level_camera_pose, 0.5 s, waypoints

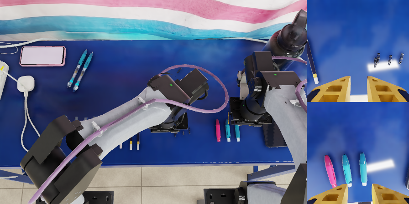R 249 782 222, 0 100 -1, 100 0 -6, 23. L 42 782 207, 3 100 3, 100 -3 2, 14. Camera 847, 1 94 33, 100 -1 0
R562695305500600499600500494023 L510696302503600503600497502014

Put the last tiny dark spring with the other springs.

R540697332500600500594500465023 L476696300500600500600500501014
